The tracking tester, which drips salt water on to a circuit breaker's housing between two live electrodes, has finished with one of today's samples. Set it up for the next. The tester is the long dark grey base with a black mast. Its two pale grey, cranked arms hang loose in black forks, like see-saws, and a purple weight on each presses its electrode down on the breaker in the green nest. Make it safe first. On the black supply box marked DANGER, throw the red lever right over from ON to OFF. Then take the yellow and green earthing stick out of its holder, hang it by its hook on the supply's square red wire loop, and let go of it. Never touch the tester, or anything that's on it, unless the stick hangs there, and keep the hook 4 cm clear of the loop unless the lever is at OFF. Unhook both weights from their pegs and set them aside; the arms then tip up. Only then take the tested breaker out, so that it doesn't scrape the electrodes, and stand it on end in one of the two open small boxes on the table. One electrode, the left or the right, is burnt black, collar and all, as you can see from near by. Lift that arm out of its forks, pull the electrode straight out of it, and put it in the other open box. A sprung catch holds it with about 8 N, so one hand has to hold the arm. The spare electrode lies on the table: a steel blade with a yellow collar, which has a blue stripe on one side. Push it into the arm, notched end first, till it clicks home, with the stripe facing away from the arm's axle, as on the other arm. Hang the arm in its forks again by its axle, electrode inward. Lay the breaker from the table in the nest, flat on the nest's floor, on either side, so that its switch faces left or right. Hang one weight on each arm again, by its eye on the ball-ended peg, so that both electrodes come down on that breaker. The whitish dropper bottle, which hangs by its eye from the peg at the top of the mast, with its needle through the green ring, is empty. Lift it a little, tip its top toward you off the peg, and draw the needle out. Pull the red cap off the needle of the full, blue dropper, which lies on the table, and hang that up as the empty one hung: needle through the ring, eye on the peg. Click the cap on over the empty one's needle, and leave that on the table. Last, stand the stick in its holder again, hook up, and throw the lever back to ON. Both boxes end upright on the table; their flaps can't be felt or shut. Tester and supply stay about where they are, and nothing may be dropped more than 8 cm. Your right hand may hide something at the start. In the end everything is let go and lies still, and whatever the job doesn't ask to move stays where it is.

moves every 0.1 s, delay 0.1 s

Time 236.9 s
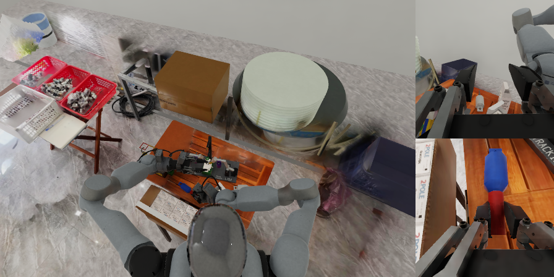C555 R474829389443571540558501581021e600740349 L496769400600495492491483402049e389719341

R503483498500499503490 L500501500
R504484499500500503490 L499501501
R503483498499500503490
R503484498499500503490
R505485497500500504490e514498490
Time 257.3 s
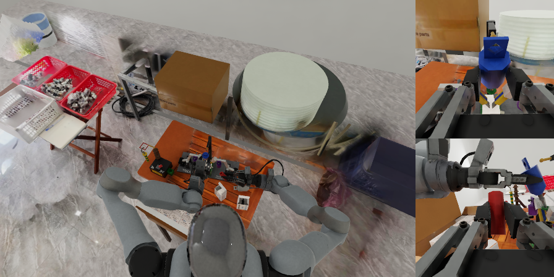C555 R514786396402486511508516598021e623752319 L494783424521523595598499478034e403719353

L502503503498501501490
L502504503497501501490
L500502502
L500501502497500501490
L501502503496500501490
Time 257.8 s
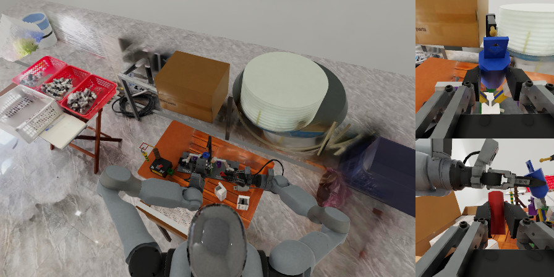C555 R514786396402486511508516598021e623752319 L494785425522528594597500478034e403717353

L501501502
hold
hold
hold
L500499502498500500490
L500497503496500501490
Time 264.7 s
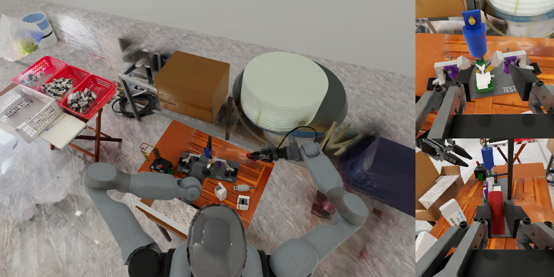C555 R550781421408538512519514597021e629730325 L496783413525560576594504466049e398702349

R507512497500498496490 L503504493498504502500
R506511496501498496490 L503504493498504502500
R506512496501498495490 L503504493498504502500
R506512496500498495490 L503504494498504502500
R504508497500498497490 L502504495498504502500
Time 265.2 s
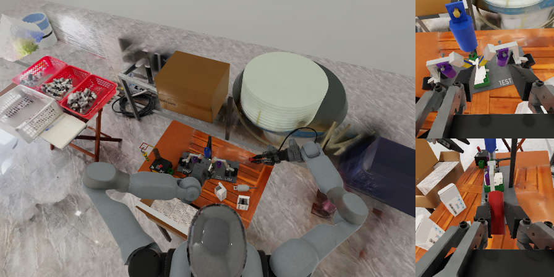C555 R554788418412546510517512598021e629730325 L499785409529564571590506458049e398700348

R504509496501498497490 L502504496498504502500
R504511495501498496490 L502504497498504502500
R505512494501498496490 L503504498498504502500
R505512494501498497490 L503504498499504502500
R505512494501498497490e501494501 L503504498499504502500
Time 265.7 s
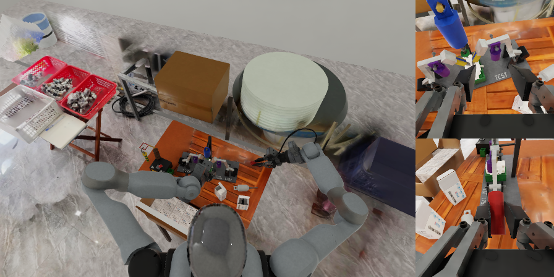C555 R557794416415551508514510598021e630729325 L501787407532568566587508451049e398699348

R505513494500498496490e501493501 L504505497498504502500
R506512494500498496490 L504504498498504502500
R504509495501498497490 L503504498499504501500
R505510495501498497490 L503504499499504501500e499502500
R505512494501498497490 L503505499498504502500
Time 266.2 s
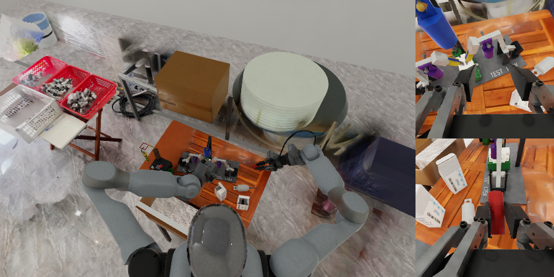C555 R560799414418556506512508599021e630728325 L503789405535570562582509443049e398698348

R505513493500498496490 L504504500499504502500
R505513492500498496490 L504504500499504501500
R504512492501498497490 L505505499499504501500
R504512492501498497490 L504505500499504502500
R504513491500498497490 L505505499498505502500
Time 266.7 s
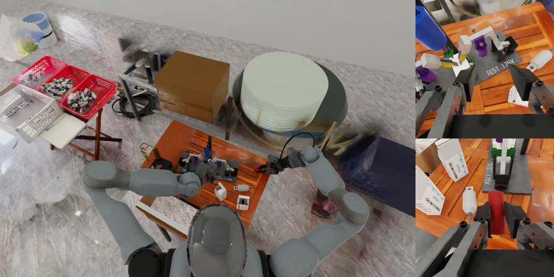C555 R562805411421561504510505599021e630728324 L505790404538572558578509438049e399698348

R502510494501498497490 L503504500499504502500
R503510494501498497490 L503504501499503502500
R504511492501498498490 L505505499499504501500
R505512491500498497490 L505505500499505501500
R505513490500498497490e502495499 L504506499499505502500
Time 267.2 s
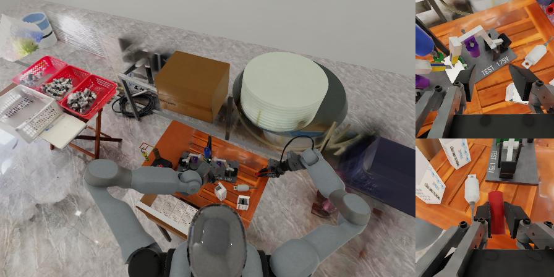C555 R565810408424565503507503600021e631728323 L508792403540575553572509432049e400697349

R504511492501498497490 L505505500499504502500
R505512492501498497490 L506505500499504501500
R504511492501498497490 L505505501499505501500
R503510493500498497490 L503506501499504501500
R503510492500498498490 L504505501499503501500
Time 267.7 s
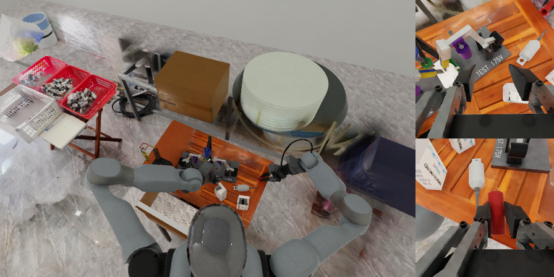C555 R568817404428570502504502600021e632727322 L512795402544577547565509425049e402696351

R504510492501498498490 L505506500499504501500
R505512490501498497490 L506507499499505502500
R504512490501498497490 L505508499498505502500
R503512491501498497490 L506507500498505501500
R504512491500498497490 L504507501499504501500
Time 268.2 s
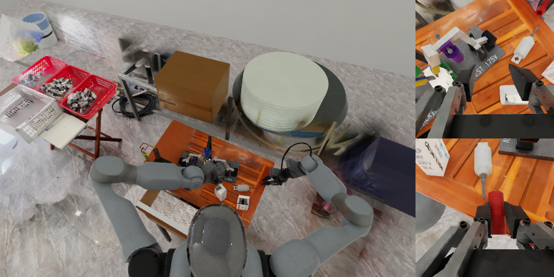C555 R571823401432573501501500600021e633727321 L515797401546579541558508419049e405696352

R504511490500498497490 L505507500499504501500
R503509492 L504507499499504501500
R501505495 L506508500499505501500
R500502498 L509511499498507501500
L510512499498508501500
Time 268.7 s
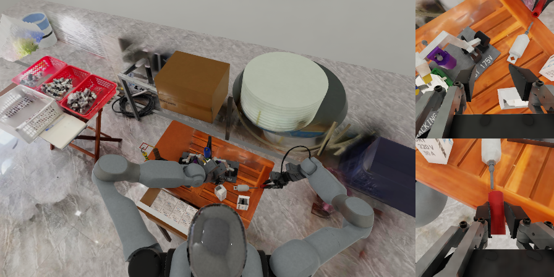C555 R573826398434575500500499600021e633727320 L519800401548580535550507414049e408696354

L508511500499507502500
L508510500499506502500
L509510499498507501500
L509512500498507500500
L509512501499506500500e515499507
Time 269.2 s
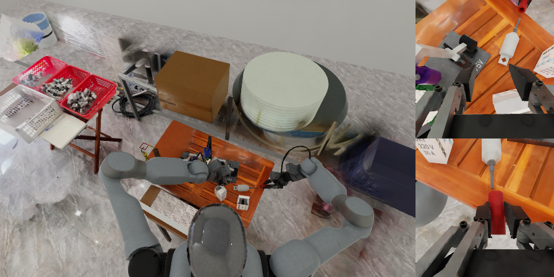C555 R573827398434575500500499600021e633727320 L524804399551582526538506408049e413696357

L510512500499507501500e516499507
L510510501499507501500
L506507503499504500500
L506508501499504500500
L508510499499506500500
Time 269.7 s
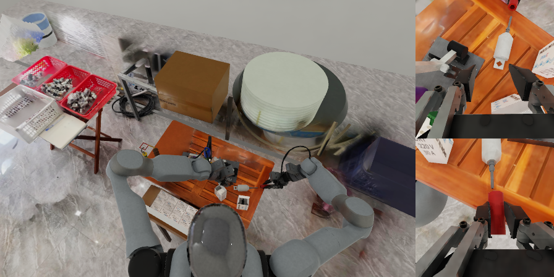C555 R573827398434576500500499600021e633727320 L529809399553583518527503404049e420697360

L511511499499507500500
L509511500500506500500
L508510501500505500500
L507510499499505500500
L506507501499503500500
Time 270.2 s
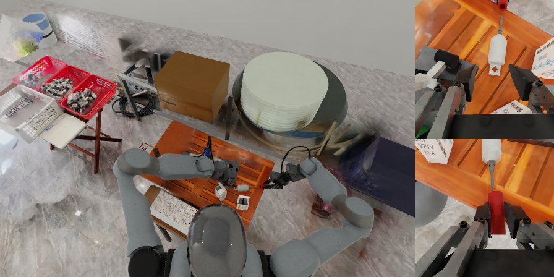C555 R573827398434575500499499600021e633727320 L534813398555583511516502401049e425700363

L505506501499503500500e502511502
L505506500500503500500e501512502
L505506500499503499500
L504506500
L505505501500502500500
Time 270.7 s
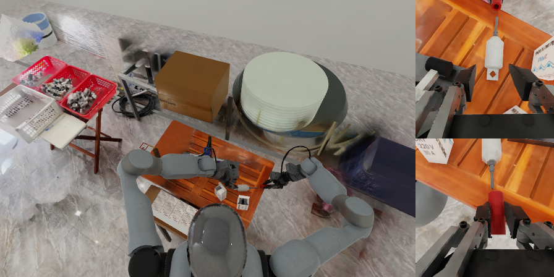C555 R573827398434575500499499600021e633727320 L537816397556583506510501400049e427703364

L505505499500503500500
L504505500e500510501
L502506500500502500500e499512501
L503505499499502499500
L503504502499502500500
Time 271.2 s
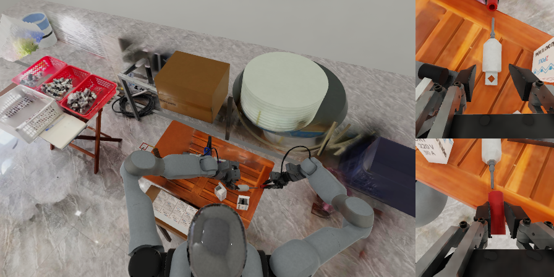C555 R573827398434575500499499600021e633727320 L539818396556583503505500400049e428707365

L504504501500502500500
L504504500500502500500e501509501
L503505499500502500500e499511500
L503504500499502499500
L502504501
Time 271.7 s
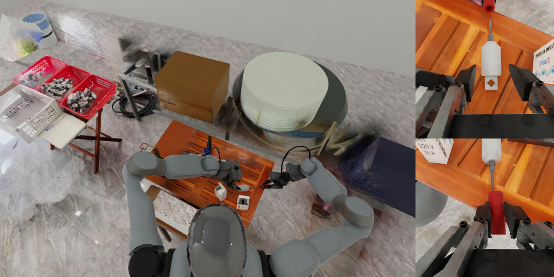C555 R573827398434575500499499600021e633727320 L541820396557582500501500400049e429709365

L502504502500501500500
L502502500
L501501500
hold
hold
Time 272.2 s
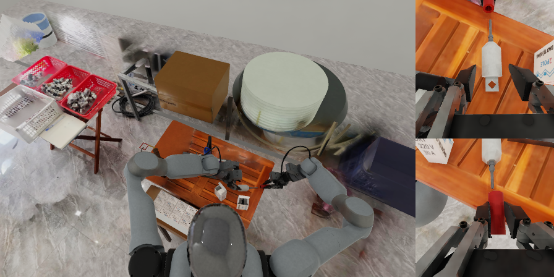C555 R573827398434575500499499600021e633727320 L541820396557582499500499400049e430710365

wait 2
L502505500
L503509500
L504510499
L503508501
L503507501
L502507501e500510500
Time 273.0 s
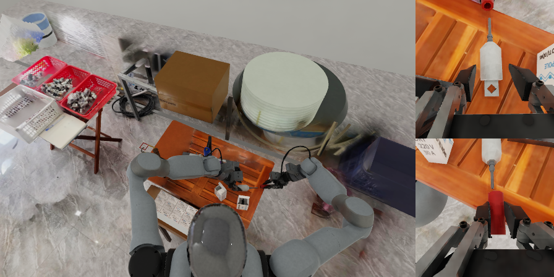C555 R573827398434576500499499600021e633727320 L543824396557582499500499400049e432713366

L502507501e500510500
L502505501
L501504502
L502502500
L503503500
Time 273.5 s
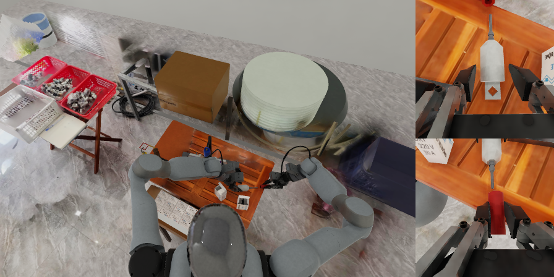C555 R573827398434576500499499600021e633727320 L544827396557582499500499400049e433716366

L503504501
L503504501
L503504501
L503504502
L503504501
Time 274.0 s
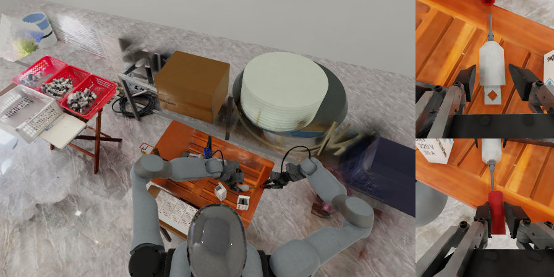C555 R573827398434576500499499600021e633727320 L545828396557582499500499400049e434717366

L502503501
L502503501
L502504501
L501503501
hold
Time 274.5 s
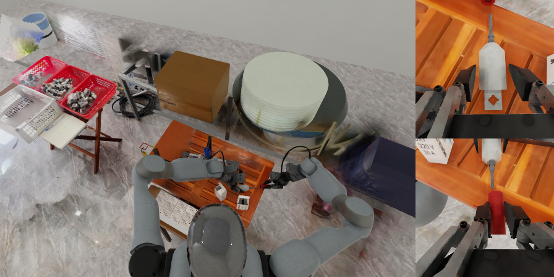C555 R573827398434576500499499600021e633727320 L547830396557582499500499400049e436718366

L500500501501500500460
L500500501501500500460
L500500500500500500461
L500500499500500500467
L500500499500501500467
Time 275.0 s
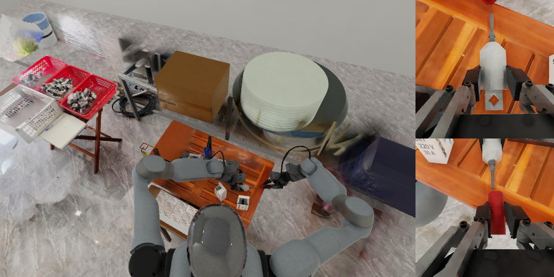C555 R573827398434576500499499600021e633727320 L547830396557582500500500400034e436719366

L500500499500501500467
hold
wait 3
R495505498
R490511495
R486509495
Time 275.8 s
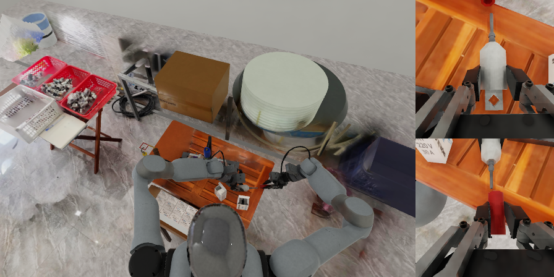C555 R572828398434576501500499600021e633727320 L547830396557582499499500400034e436719366

R486504497
R485499500
R483499500
R482499500
R483499500
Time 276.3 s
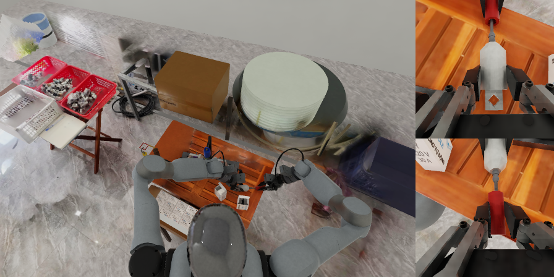C555 R565830396435576500500500600021e633728320 L547830396557582499499500400034e436719366

R489499500
R490499500
R491499501
R490499501
R493499500
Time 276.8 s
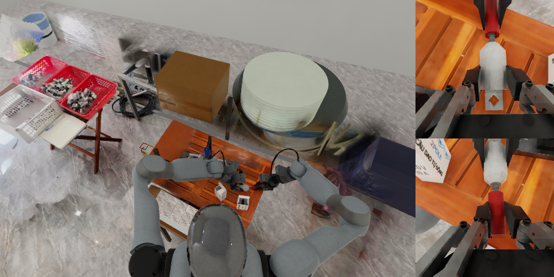C555 R560830397435576500500499600021e632728321 L547830396557582499499500400034e436719366

R492499499
R493500500
R491500500
R490500499
R493500499
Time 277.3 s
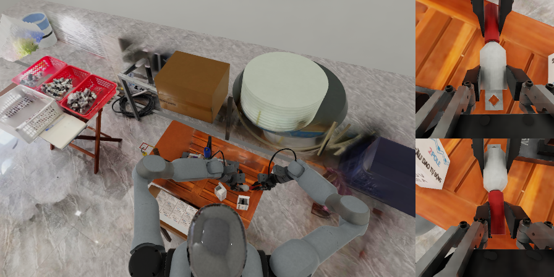C555 R558830397435576500500499600021e632729322 L547830396557582499499500400034e436719366

R496499499
R496499499
R496500499
R496500499
R496499499
R496500499
R496500499
R498499499500499500516 L501500500500499500517
R500499498500499500516 L501500500500499500517
R500499498500499500513 L500500500500500500514
L500500499500500500505
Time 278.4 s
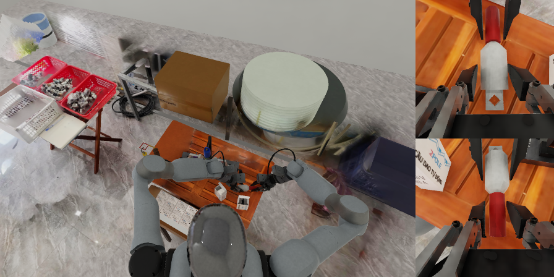C555 R557830396435576500499500600033e632728322 L547830396557582500500500400046e435718366

R505491500 L497492500
R510483501 L494485500
R513478502 L491480502
R512477502 L490480501
R520474499 L477473507502494499487
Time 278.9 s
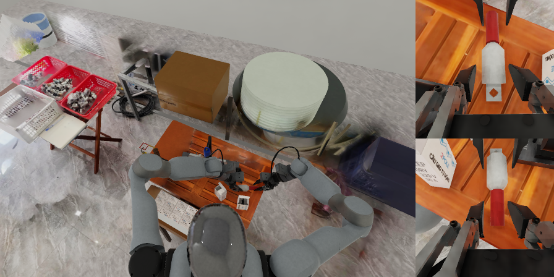C555 R561824396435576499498500600035e633726320 L544825397557582500500500400049e432715366

R528470496 L465466515505487499487
R523477497 L471475511504490499490
R512486499 L487487499501496499500
R505490498 L490493499501497499500
R507490499 L486492505502496499500
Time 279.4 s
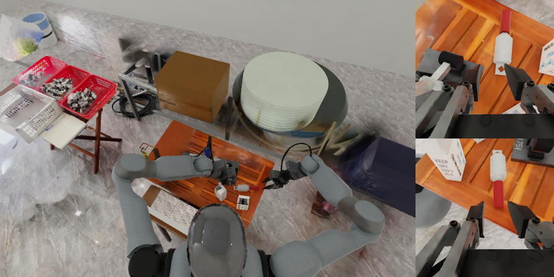C555 R571815394435576499499500600035e637721314 L532815401557581512513505401036e419708361

R508489500 L487491504501496499500
R508490499 L488492503501496500500
R508490500 L487492504502496500500
R507491500 L489492503501497499500
R507490500 L488494502501497499500
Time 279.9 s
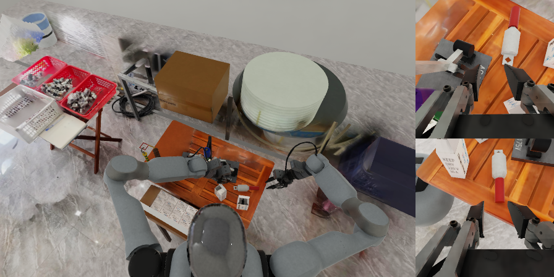C555 R575811393435576499499500600035e638720312 L526811403556581518520508402036e413707359

R508490500 L487494503502496499500
R509490500 L486494502501496499500
R508490500 L486495501501497499500
R509490500 L486495503502497499500
R509490500 L486495502501496499500
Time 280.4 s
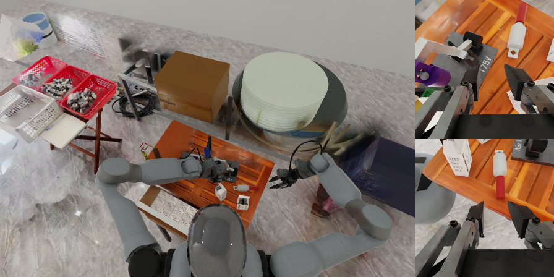C555 R579807391435576499498500600035e640718309 L519809404556579523526509404036e406706355

R510490500 L486494502501496499500
R509490500 L487494502501497500500
R505493501 L487496502501497500500
R501496502 L486496502502497499500
R500498501 L484497502501497499500
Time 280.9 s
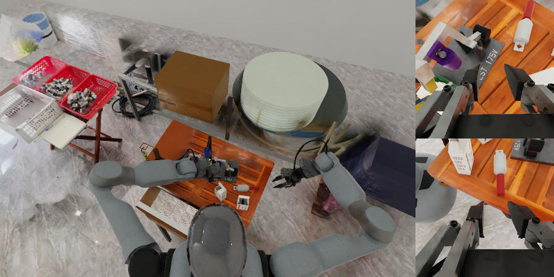C555 R582804391435576499498500600035e640717307 L512806405556578528532511406036e400705351

R500498501 L485496501501497499500
L486495502502497499500
L486496502501497499500
L486496502501496499500
L487496502502497499500
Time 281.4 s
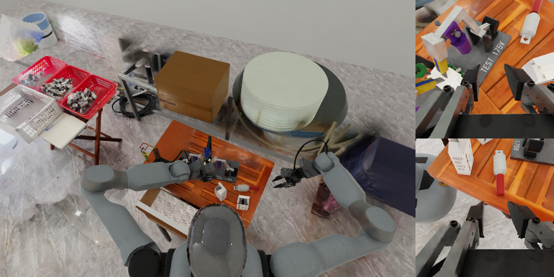C555 R582804391435576499499500600035e640717307 L505805407555577533537513408036e394705346

Re500494502 L487497500501497499500
Re500493503 L486497501501497499500
L485497502501497499500
R499502499 L485497502501497499500
L485497503502497498500
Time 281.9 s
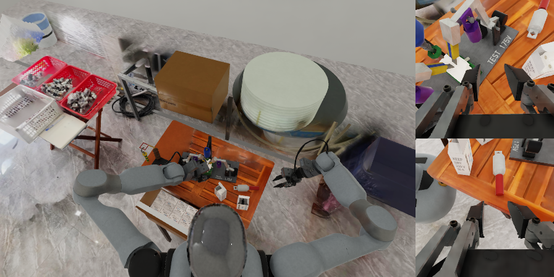C555 R583803391435576500499499600035e640715308 L498804407554575537542514410036e389705341

L485497502502497498500
L484498501501496499500
L487497501501497499500
L487497502501498499500
L486498502501497499500
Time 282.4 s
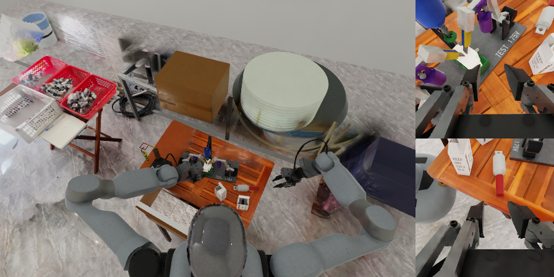C555 R582804391435576500499499600035e640715308 L491803408554573542547515413036e384705336

L485498501501497499500
L485497501501497498500
L485497502501497498500
Re500494502 L486498501501497499500
Re500494502 L486498501501497499500
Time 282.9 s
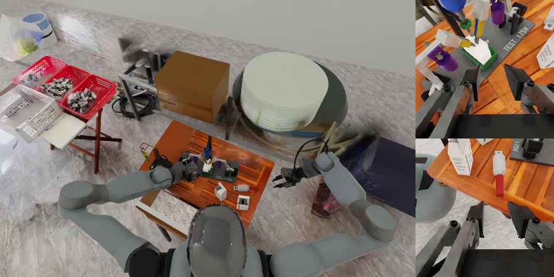C555 R582804391435576500499499600035e640715308 L484802409553571546551516416036e380706330

L487498502501498499500
L486498502501498499500
L485498502501497498500
L484499502501497498500
L486499501501497498500
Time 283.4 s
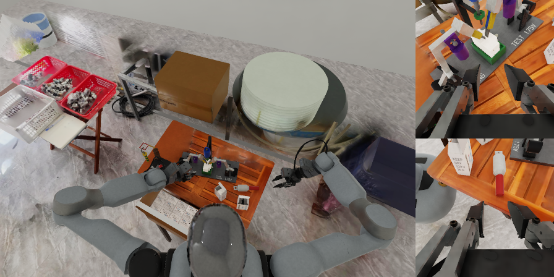C555 R582804391435576500499500600035e640714308 L476801410552569550556516419036e376706324

L486499501501497498500
L485499501501497499500
L485500500501497499500
L487499500
L486499501501498498500
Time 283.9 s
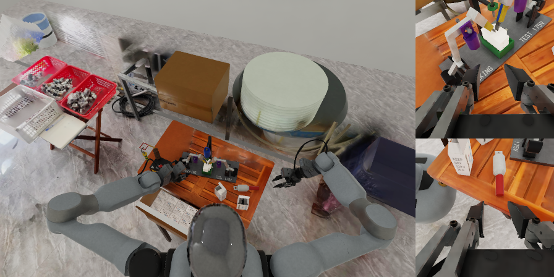C555 R582804391435576500499499600035e640714308 L469801411552567553560516422036e373707318

Re499494502 L485499503501497498500
Re499494502 L483501503501497498500
L484500502501497498500
L483501502501497499500
L484500502501497499500
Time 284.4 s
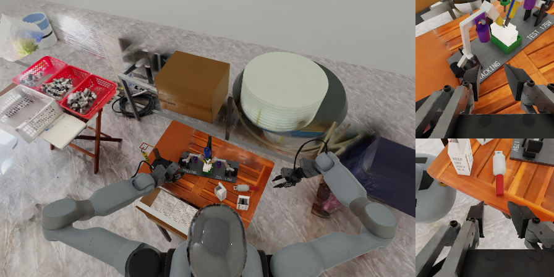C555 R582804391435576500499499600035e640712309 L463800411551564557563516424036e371708313

L484501502501497498500
L485501502501497498500
L484501502501497499500
L484500502501498498500
L484501502501497498500
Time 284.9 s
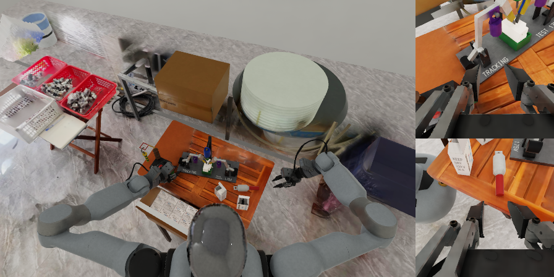C555 R582804391435576500499499600035e640712309 L455800412551561561567516428036e369709307

L482502503501497499500
L484501503501497498500
L483501503501497498500
L483502502500497498500
Re499494502 L484501502500497499500
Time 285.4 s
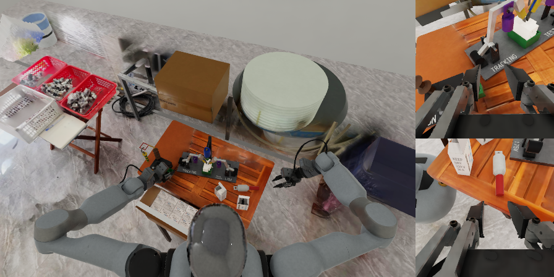C555 R582804391435576500499499600035e640712309 L448800414550558564571515431036e367710303

Re499494503 L484501503501497499500
L485501503501497498500
L483502502501497498500
L483501502501497498500
L482502503501497498500
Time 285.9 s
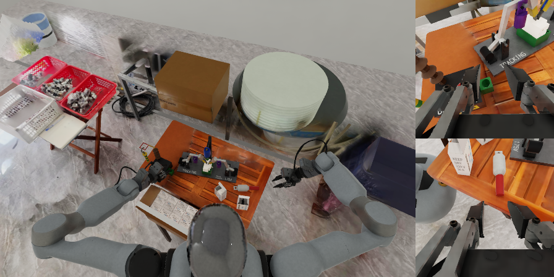C555 R582804391435576500499500600035e640711310 L442800415549556567574514434036e367711300

L483502503501497498500
L482502503501497498500
L484501502501498498500
L484502503500497498500
L484502503500497498500
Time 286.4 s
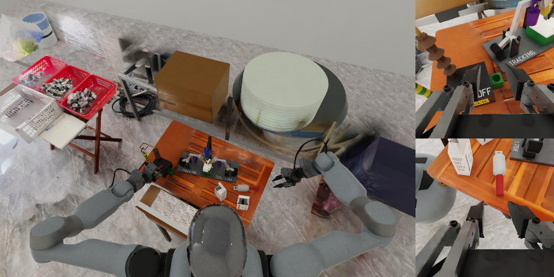C555 R582804391435576500499499600035e640711310 L434801416548553570577513438036e366712297

L483502503501497498500
L482502503501497498500
L483502503501497498500
L483501504501497497500
Re499495502 L482502503501497497500
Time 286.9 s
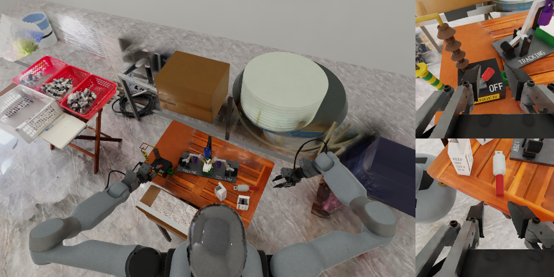C555 R582804391435576500499499600035e640711310 L427801418547549573580511442036e366712296

Re499494502 L483503503501497498500
L484503503501497498500
L484502504501498498500
L483502504501497498500
L483502505501497498500
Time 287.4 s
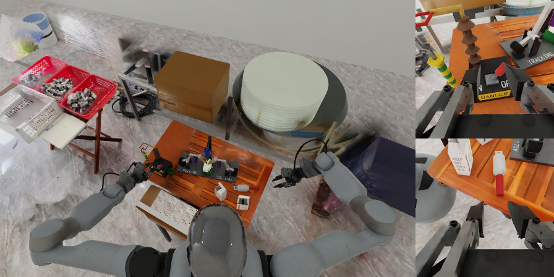C555 R582804391435576500499499600035e640709310 L420802420546546576583508445036e366712295

L484502504501497498500
L483502504501497498500
L485502504501498498500
L486503504501498498500
L487502504501498498500
